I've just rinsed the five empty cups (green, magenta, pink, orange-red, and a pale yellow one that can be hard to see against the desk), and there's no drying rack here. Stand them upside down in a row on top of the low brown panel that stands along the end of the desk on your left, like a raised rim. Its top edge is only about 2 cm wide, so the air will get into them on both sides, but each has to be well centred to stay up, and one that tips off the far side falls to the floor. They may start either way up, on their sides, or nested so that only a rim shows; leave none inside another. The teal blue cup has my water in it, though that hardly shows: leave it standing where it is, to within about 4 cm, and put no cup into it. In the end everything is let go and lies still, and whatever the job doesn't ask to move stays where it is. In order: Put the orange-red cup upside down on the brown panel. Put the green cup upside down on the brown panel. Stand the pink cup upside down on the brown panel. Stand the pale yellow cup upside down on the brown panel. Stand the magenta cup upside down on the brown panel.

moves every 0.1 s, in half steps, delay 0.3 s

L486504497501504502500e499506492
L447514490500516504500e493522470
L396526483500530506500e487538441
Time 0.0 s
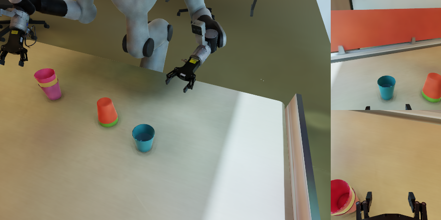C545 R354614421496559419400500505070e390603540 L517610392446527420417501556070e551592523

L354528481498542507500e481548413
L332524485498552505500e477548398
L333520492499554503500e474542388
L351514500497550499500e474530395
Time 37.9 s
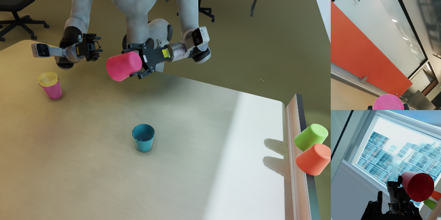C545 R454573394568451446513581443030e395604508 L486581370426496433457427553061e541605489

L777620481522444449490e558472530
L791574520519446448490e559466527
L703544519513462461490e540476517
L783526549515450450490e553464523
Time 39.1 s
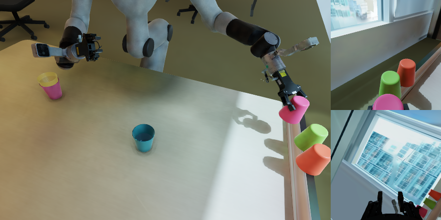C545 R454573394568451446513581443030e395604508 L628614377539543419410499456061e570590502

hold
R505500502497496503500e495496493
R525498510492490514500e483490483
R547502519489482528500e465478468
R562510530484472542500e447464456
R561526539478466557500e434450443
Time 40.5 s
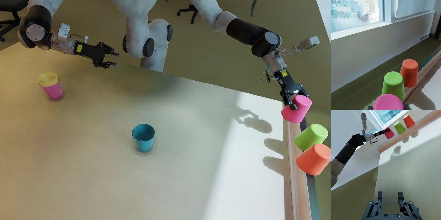C545 R459599410595530492475559424030e367577490 L629614377540542419410500456061e570589502

R263518494503514571500e455396527
R277496502503518561500e463410533
R299482510504520550500e472426538
R337474515503518537500e479442535
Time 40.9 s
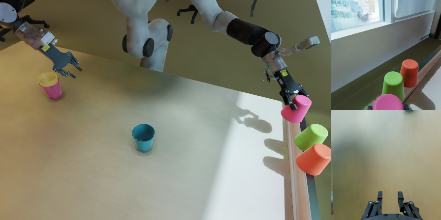C545 R417614410562578493446536424030e355554490 L629614377540542419410500456061e570589502

R380476515502516527500e485458529
R429484509500510517500e492476518
R472492504500504506500e498490507
R494498500
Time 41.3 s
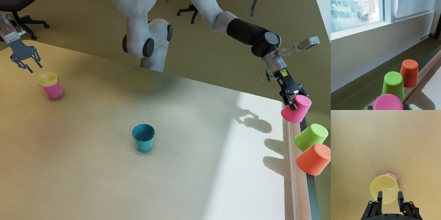C545 R380612413532594490428517432030e349541497 L629614377540542419410500456061e570589502

hold
hold
hold
hold
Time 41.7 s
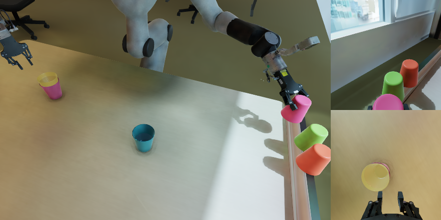C545 R374610414527596489425514435030e348538499 L629614377540542419410500456061e570589502

R506518498 L519506495
R511536496 L536512489
R514546497 L543514484497500499490
R514544497 L542514482
R508526499 L524510489
R508524499e502498493 L520506490
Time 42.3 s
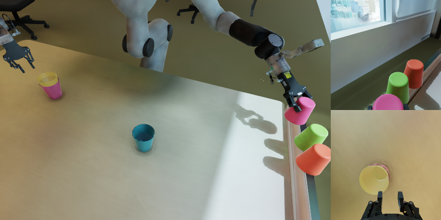C545 R375615413527596489425514435030e349540498 L634616376541542419410500455061e572588500

R508526497e504498492 L524510489
R506526498 L526510488
R504516499 L512506491
R504516500 L504508494
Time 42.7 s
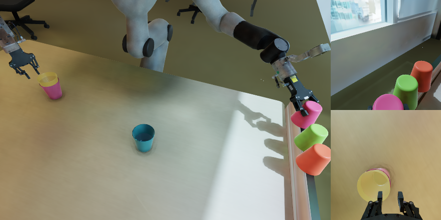C545 R377621413527596489425514435030e349542497 L640618374541541419410500455061e574587496

R504514499 L501514497
R504514499 L499514498
R503512497 L499514498
R504514499 L499514498
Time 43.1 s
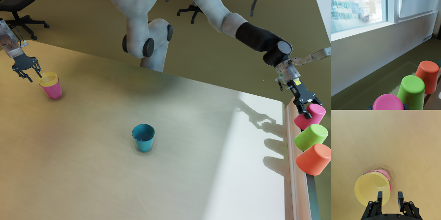C545 R378624412527596489425514435030e350543496 L643620373541541419411501455061e575586493

R506512498 L499514498
R504510499 L499510496
R501506497 L499506496
hold
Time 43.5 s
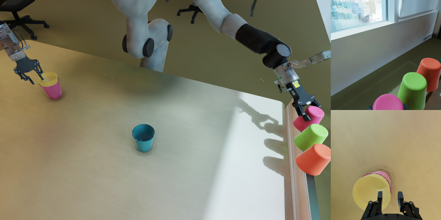C545 R378627412527596489425514435030e350544495 L643623373541541419411501455061e575586493

hold
hold
hold
hold
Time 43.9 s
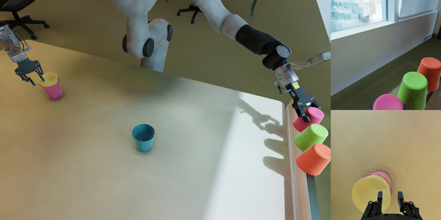C545 R379628412527596489425514435030e350544495 L643624372541541418411500455061e575586492

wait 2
R502500499500500500493 L499502503500500500514
R502498499500500500493 L499500503500500500509
R500498500500500500486 L492474514500500500507
R500500500500500500486 L487444524
R500500500500500500488 L494446524
R500498500500500500491 L495448525
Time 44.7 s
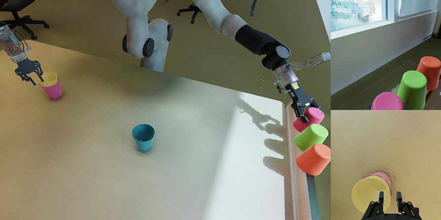C545 R379628412527596489425514435022e351544495 L643624373540542419410500456068e575586493

R500498500500500500493 L491438527
R500498500500500500495 L493446522
R501466502 L494440524
R501432502 L490428529
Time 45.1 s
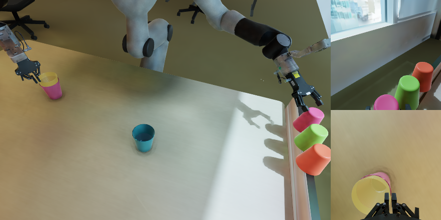C545 R379628412527596489425514435004e350544495 L640613377540542419410500456069e575586499

R497422497 L494446519
R497436497 L501480508
R497450499 L503498503
R497472499e500470500 L503496501
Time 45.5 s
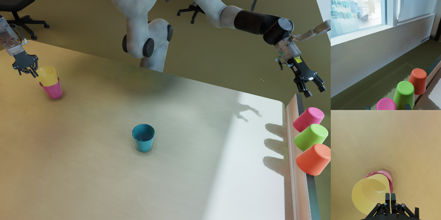C545 R379620412528596490425515435002e350541496 L638601382540542418410500456069e574584504

R497476499e502470499
R496474500
R502472499
R501480502
